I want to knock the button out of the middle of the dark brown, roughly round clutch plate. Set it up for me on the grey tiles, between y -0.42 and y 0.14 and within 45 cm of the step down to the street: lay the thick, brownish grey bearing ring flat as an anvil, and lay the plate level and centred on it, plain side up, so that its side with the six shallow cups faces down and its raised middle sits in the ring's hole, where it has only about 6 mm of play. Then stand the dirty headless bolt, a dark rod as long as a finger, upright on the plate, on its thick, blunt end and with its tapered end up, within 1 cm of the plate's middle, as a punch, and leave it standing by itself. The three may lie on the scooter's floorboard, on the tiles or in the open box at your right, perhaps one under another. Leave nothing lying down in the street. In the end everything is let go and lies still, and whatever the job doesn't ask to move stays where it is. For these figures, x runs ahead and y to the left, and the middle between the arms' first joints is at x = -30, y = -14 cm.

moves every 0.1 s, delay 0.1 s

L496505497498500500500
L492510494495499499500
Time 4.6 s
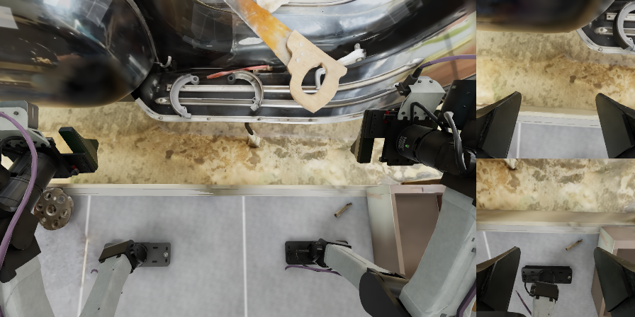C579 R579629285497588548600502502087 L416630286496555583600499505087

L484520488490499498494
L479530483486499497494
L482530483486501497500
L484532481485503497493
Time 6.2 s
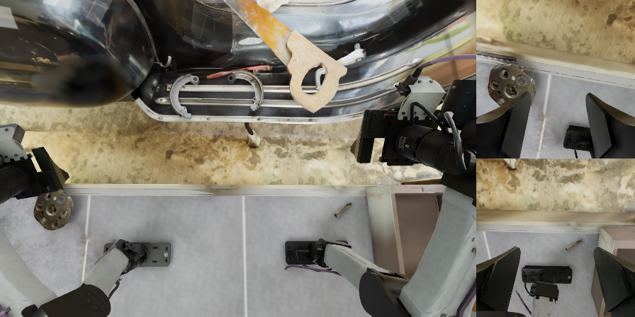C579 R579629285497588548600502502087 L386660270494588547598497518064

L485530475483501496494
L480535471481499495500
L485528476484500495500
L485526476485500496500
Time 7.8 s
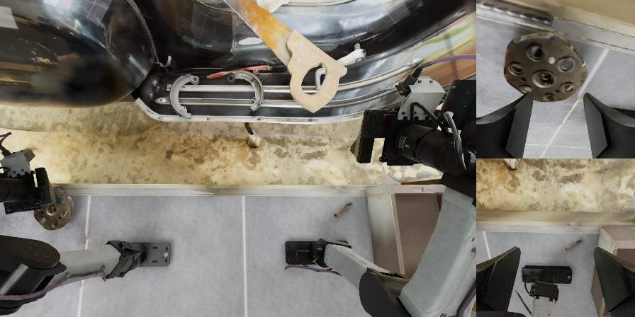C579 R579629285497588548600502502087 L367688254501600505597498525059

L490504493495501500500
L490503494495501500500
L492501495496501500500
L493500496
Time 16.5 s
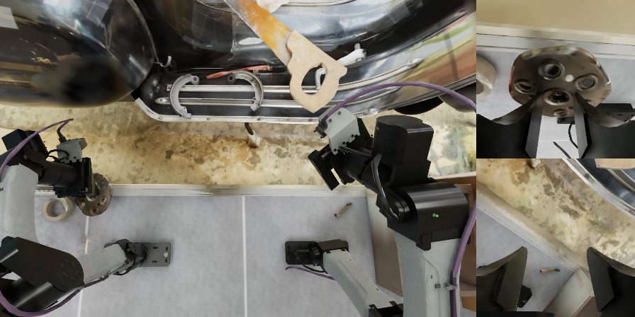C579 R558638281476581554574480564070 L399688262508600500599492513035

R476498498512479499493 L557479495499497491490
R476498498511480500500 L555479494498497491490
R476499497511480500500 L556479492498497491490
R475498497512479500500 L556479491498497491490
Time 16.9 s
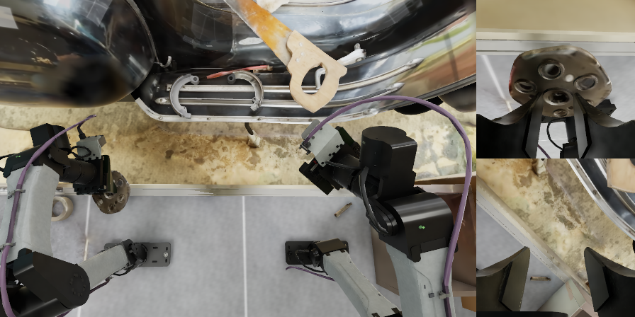C579 R553640280469578554562473574064 L412686264512599501599488510035

R476499497511480500500 L553480489498497491490
R476498496512480500493 L554479488498497490490
R475498496512479500493 L554479487498496490490
R476498495512480501500 L552480486497497491490
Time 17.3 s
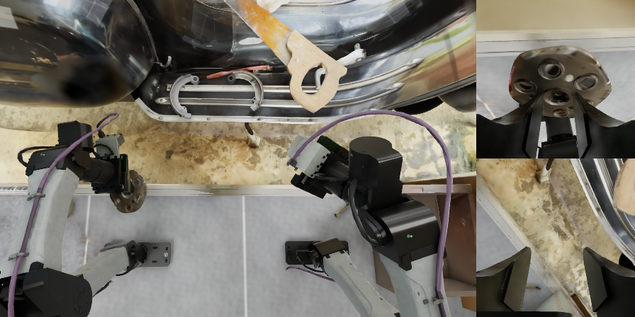C579 R547643278461575553546465582058 L428684264517599501598483506035

R476498494512480501500 L553480484497496491490
R475498494513480501500 L554480483497496491490
R476498494512480501500 L550480483497496491490
R476498493513480501493 L551480484497496490490
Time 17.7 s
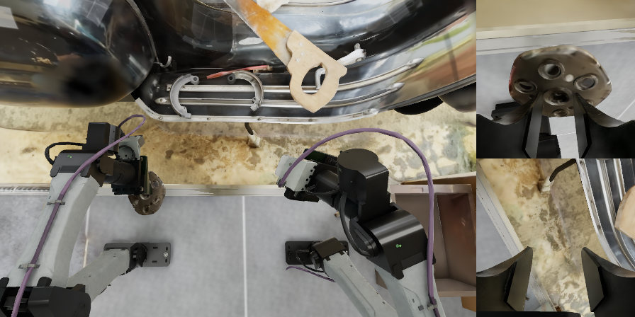C579 R542645275455573552532459585057 L440682263520598500598480503035

R476498493513480501493 L551480484497496490490
R476498492512480502500 L548480485498496491490
R476497492513480502500 L549480485499496490490
R476498491513480502500 L550479487500496490490
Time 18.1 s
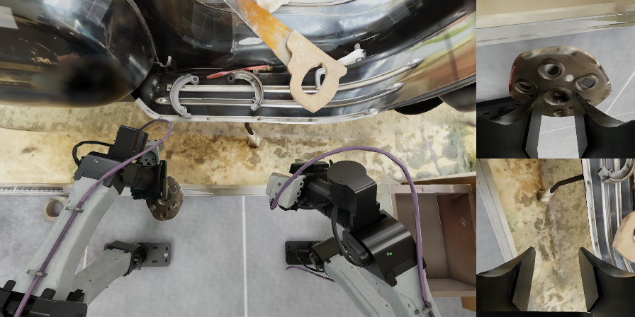C579 R537648273448570550517451586051 L453680259524597497597476501035

R476498490513480502500 L548480489500496490490
R476497490513480503493 L550479489500497490490
R476497489514480503493 L551478489501496489490
R477497489513481503500 L549477490501497489490
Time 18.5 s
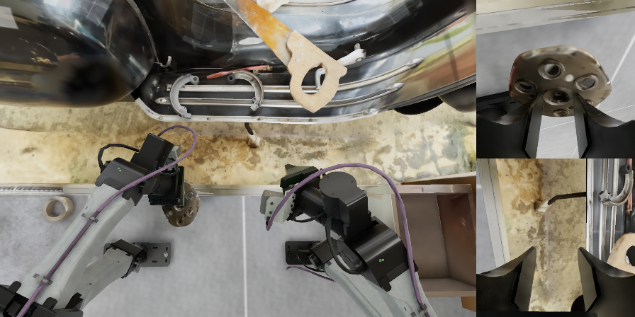C579 R533650270442567546502444583047 L465679255527596495596473500035

R475498487514479503500 L551476491502497488490
R474499486515478503500 L553474492502497488490
R478498488513481503500 L545475495502496489490
R477497486514480504494 L539474498502496489490
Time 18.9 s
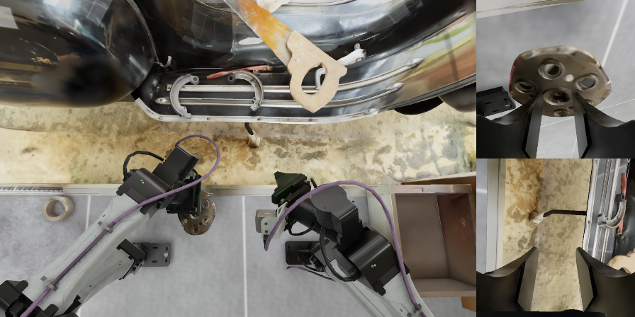C579 R527654265434563541485436575044 L478678249530595494595470497035

R476497484516478505494 L533476501501496490490
R473501479517475505494 L527477502501497491490
R473501477518474505500 L523478502501498491490
R473499476519474506500 L518478503501497491490
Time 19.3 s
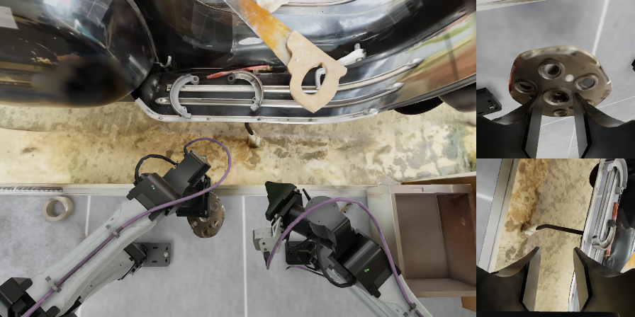C579 R523657260428559535473428564038 L482678248531595495595469499035

R473499476520474506500 L516478503501498491490
R474499474520474507500 L516478503501499492490
R475498474520474508500 L515478502501499492490
R477497474519475509500 L513481501501499493490
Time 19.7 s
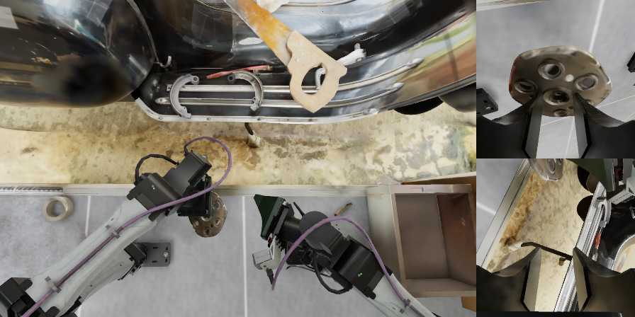C579 R517662253420553526461419544037 L484676249533594496594467500035

R479496476518477508500 L508488498500500495490
R482494479515480508500 L503493497
R484491481513483508500 L501494499
R487491484511486508500 L500495500
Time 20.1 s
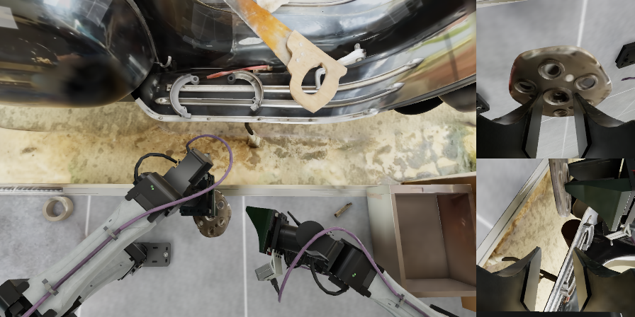C579 R513665246414548517456413523037 L486674249538593495593462501035

R488491484510487508500 L500496500
R489492486509488507500
R490492487508489507500
R490492487507489507500
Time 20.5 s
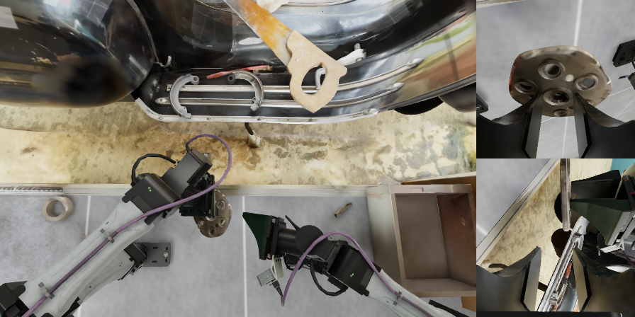C579 R511666243412546512456411513037 L487672249539592496592461501035

R490492486507489507500
R491491488506491506500
R492490490504493506500
R494489493503495506500
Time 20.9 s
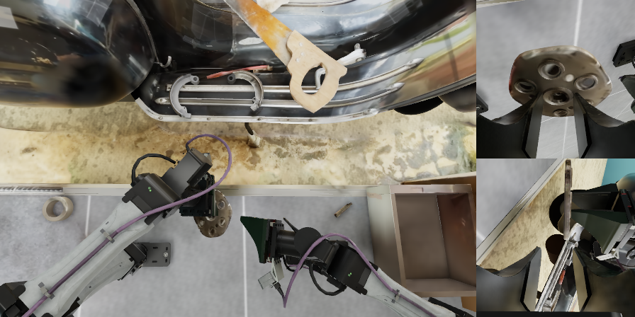C579 R510667241411544509456410507037 L487672249539592496592461501035

R495490495503496506500
R495490495502496505500
R495491495502496505500
R496491495502496504500
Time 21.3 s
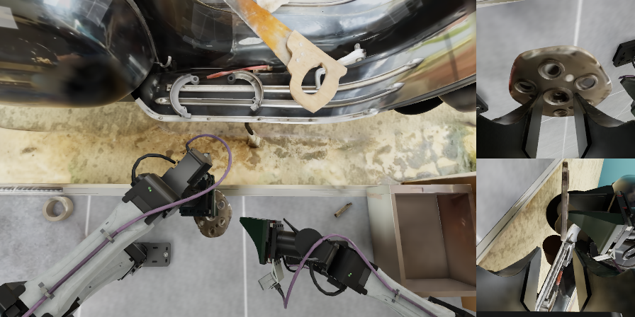C579 R509666241410542509458409506037 L487672249539592496592461501035

R497493496501497503500
R498497497
R499499498
hold
